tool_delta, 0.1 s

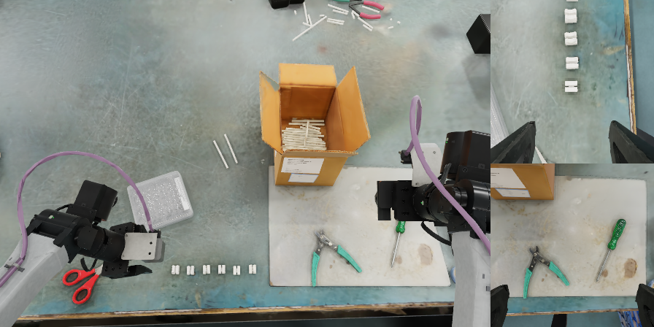R 300 608 264, 1 90 44, 100 -1 0, 90. L -211 773 195, 49 87 1, 1 0 -100, 51. Camera 907, 0 87 49, 100 0 0

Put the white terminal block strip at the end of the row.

R500500500 L499499501499500500501
